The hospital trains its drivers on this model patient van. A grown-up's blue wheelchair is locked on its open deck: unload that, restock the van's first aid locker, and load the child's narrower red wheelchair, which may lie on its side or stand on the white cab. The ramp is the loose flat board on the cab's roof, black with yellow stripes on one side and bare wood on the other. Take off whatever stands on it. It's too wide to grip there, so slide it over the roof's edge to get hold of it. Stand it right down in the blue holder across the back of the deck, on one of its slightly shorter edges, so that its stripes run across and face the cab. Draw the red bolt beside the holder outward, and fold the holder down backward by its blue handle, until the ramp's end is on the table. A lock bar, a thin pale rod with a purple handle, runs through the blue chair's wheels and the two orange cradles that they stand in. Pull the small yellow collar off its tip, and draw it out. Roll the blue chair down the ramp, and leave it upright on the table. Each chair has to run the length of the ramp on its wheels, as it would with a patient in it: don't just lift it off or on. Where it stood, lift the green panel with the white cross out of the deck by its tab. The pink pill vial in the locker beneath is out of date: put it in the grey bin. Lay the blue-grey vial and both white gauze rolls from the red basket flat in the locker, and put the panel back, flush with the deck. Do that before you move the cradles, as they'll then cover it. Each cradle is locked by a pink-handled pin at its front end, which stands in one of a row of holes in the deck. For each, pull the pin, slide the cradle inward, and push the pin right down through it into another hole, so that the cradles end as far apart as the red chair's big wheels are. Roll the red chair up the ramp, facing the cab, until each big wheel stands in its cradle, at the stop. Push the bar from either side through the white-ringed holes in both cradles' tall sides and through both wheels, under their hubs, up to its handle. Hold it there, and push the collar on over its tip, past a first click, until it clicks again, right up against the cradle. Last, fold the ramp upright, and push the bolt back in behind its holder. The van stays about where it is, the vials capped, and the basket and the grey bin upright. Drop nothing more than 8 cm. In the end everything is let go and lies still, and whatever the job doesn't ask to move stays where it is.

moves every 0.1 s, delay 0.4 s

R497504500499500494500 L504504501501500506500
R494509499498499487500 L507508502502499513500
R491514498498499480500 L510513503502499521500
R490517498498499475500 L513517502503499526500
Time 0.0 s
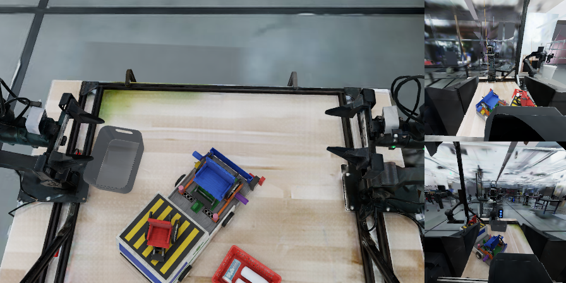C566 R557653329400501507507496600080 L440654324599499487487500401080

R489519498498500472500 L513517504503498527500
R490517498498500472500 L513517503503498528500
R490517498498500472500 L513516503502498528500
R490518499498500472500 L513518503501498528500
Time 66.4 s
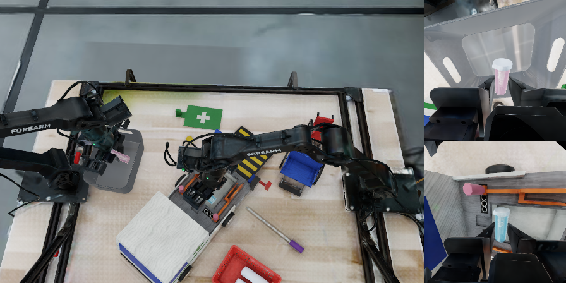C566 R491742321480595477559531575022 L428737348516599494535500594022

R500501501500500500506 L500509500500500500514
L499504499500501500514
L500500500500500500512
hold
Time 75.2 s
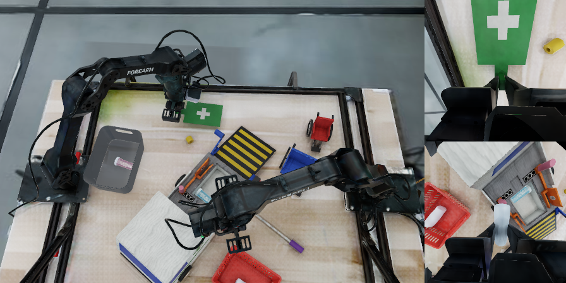C566 R504724306495599514469485594020 L468744394499600499484499401009

R489524528505477504490
R493520519504483503490
R498510507501492502490
R499503503500497501490
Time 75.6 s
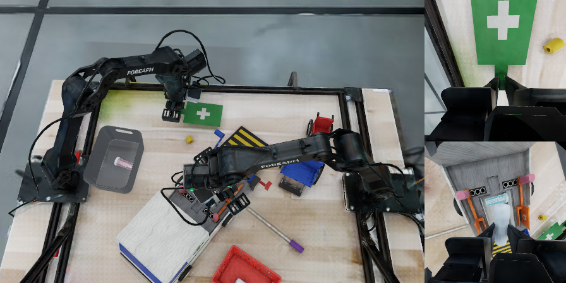C566 R497732326485598516434478572020 L468744394499600499484499401009

hold
hold
hold
hold
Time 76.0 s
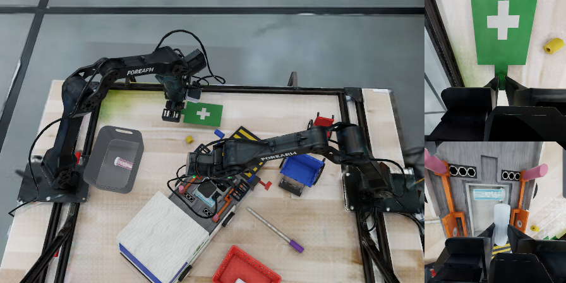C566 R496737331480597516424475560020 L468744394499600499484499401009

R500507500
R500514501
R500518500
R500518501
R501518500
R500518500
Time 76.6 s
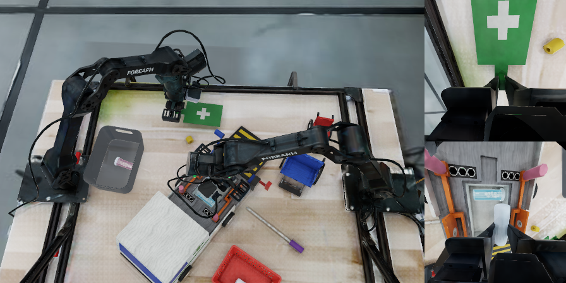C566 R496739331479597515424474560020 L468744394499600499484499401009

R500510500500500499514
R501504501500500499513
R500501500500500500511
hold
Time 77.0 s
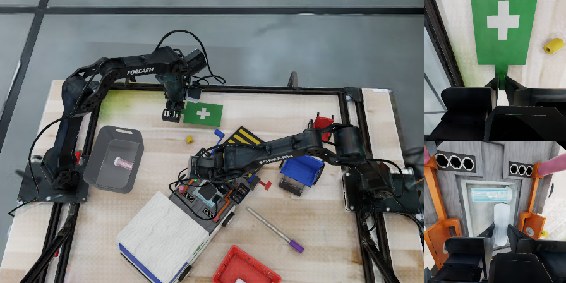C566 R496746331479597515424474560020 L468744394499600499484499401009

hold
hold
hold
hold
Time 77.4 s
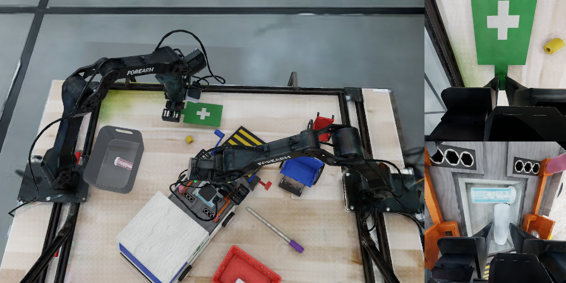C566 R496747331480597515424475560032 L468744394499600499484499401009

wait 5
R501490500
R501481500
R501467498499503500500
R502460495498505500500
R508458479495516498500
R516462466492525496500
R518473453491530497500
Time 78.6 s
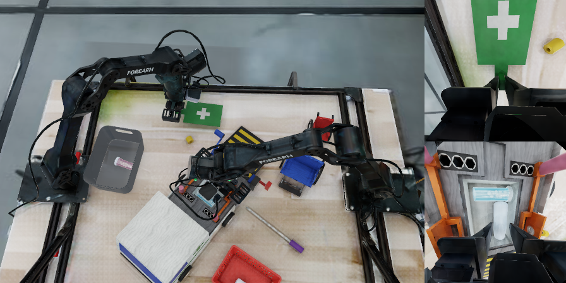C566 R496741331480597515424475561032 L468744394499600499484499401009

R520485448491530497500
R518493445491530498500
R517497443491529499500
R516501444492528500500
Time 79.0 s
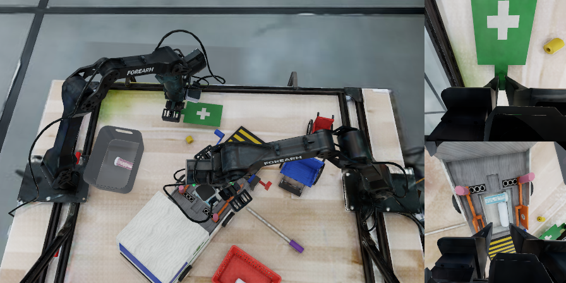C566 R501726320488599512445483582032 L468744394499600499484499401009

R516503444492528500500
R516504444492527500500
R517505444492527500500
R517507444491527500500
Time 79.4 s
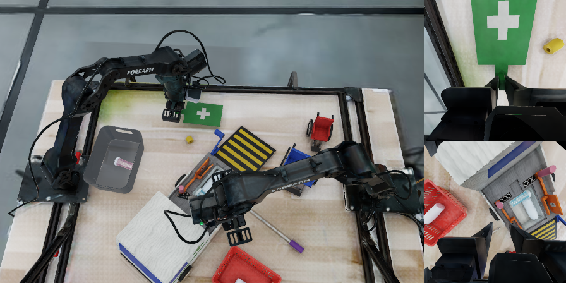C566 R506725298493600506482493598032 L468744394499600499484499401009

R518509444490527500500
R518511451490526500500
R517513458491523499500
R513513471492518499500
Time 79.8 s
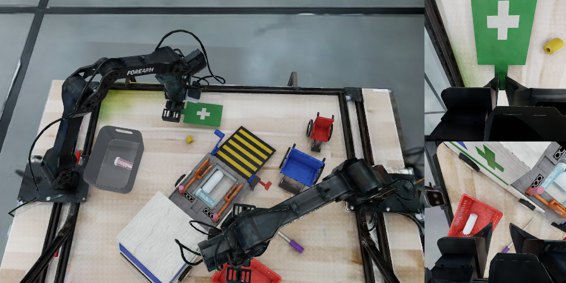C566 R513727276493600500520502598032 L468744394499600499484499401009

R511512480494513500500
R506508492497507500500
R501501498499503500500
R499498500
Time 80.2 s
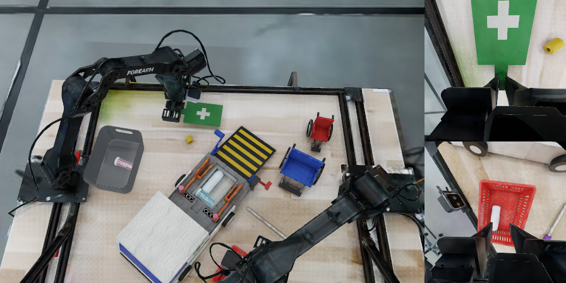C566 R519733259492599491550512586032 L468744394499600499484499401009

R499498500
hold
hold
R500505499
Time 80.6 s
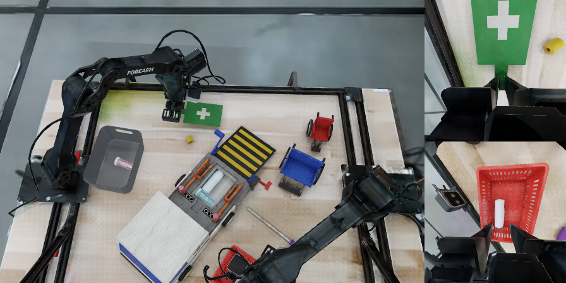C566 R520735258491599489555514582032 L468744394499600499484499401009

R499510498
R498515498
R499516498
R498515499
R498515499
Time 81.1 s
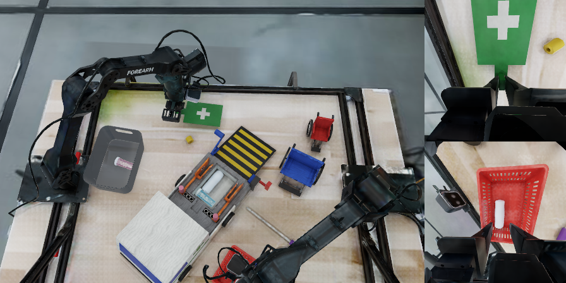C566 R520736258491599489555514582032 L468744394499600499484499401009

R499515497
R498516499
R499515499
R498514499
